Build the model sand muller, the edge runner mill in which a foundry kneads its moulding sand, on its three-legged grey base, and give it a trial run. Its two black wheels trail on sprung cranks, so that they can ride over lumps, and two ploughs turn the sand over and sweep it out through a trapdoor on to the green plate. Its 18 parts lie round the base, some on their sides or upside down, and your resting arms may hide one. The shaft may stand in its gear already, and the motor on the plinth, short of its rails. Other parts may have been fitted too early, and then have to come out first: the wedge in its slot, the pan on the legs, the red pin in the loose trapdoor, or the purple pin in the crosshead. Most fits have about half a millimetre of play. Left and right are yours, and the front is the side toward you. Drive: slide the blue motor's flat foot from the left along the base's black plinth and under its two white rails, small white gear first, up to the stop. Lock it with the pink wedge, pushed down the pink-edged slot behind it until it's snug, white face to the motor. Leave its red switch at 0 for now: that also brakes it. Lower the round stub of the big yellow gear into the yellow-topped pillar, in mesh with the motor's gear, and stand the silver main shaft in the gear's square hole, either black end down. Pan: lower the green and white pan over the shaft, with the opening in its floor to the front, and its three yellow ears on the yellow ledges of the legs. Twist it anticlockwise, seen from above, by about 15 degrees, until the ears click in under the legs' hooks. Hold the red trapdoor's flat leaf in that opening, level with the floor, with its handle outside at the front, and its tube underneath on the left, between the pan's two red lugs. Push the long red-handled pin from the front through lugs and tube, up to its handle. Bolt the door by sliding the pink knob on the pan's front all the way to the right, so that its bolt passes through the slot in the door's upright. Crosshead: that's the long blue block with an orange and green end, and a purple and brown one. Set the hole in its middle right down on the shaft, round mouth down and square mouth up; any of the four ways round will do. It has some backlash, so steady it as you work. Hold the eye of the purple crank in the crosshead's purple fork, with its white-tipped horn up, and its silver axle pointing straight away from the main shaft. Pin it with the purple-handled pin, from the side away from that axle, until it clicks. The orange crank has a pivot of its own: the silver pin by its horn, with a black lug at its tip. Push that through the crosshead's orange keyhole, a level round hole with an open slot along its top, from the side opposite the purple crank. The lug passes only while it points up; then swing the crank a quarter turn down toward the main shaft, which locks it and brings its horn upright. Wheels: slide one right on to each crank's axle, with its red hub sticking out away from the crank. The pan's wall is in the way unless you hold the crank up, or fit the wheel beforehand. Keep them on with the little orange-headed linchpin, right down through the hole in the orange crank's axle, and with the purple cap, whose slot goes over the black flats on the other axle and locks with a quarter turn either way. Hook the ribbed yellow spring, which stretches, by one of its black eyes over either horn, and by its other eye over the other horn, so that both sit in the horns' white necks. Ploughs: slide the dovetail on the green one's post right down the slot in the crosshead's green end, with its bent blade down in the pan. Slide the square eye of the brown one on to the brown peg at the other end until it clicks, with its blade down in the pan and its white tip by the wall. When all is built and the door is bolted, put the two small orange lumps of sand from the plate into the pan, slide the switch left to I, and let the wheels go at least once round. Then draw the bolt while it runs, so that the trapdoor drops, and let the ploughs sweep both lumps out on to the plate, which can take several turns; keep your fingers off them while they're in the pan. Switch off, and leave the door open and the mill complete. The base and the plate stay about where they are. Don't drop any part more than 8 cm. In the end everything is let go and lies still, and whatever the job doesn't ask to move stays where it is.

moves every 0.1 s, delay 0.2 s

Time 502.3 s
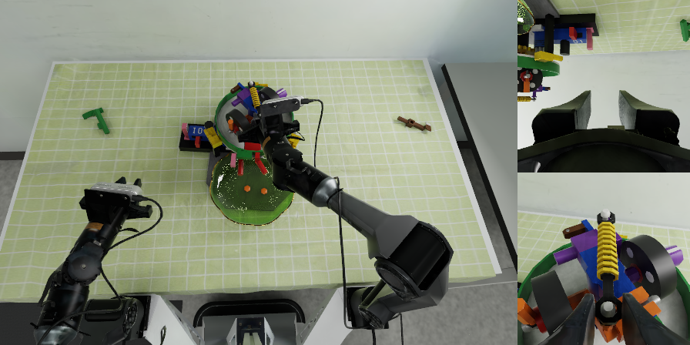C566 R507659359479549585597500524018 L435662316511543590401500512028

R501501500494500497490
R500498499494500498490
R500496499494500498490
R500495499494500498490
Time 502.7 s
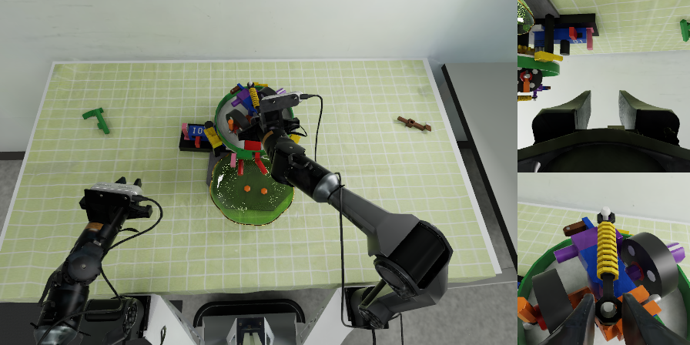C566 R507659360479553582597499525018 L435662316511543590401500512028

R500495499495500498490
R499494498496500499490
R499495497
R500496498
